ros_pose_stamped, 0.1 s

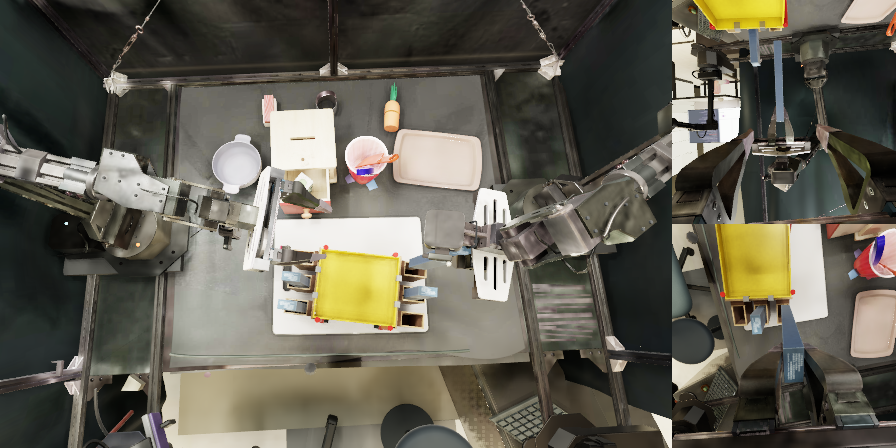R -123 -171 319, 6 30 -95, 99 -15 2, 12. L -87 33 345, -13 -86 -49, 99 -14 -1, 65. Camera -221 20 925, 25 -1 -97, -4 -100 0
right_pose: {position: {x: -0.1232, y: -0.1715, z: 0.3186}, orientation: {x: -0.747, y: -0.646, z: -0.123, w: 0.095}}
right_gripper: {position: 0.0118}
left_pose: {position: {x: -0.0867, y: 0.0332, z: 0.3446}, orientation: {x: 0.652, y: 0.567, z: -0.383, w: 0.327}}
left_gripper: {position: 0.0651}

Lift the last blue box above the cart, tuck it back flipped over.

right_pose: {position: {x: -0.1243, y: -0.1731, z: 0.3027}, orientation: {x: -0.751, y: -0.648, z: -0.099, w: 0.085}}
right_gripper: {position: 0.0000}
left_pose: {position: {x: -0.0867, y: 0.0334, z: 0.3434}, orientation: {x: 0.653, y: 0.567, z: -0.382, w: 0.325}}
left_gripper: {position: 0.0652}
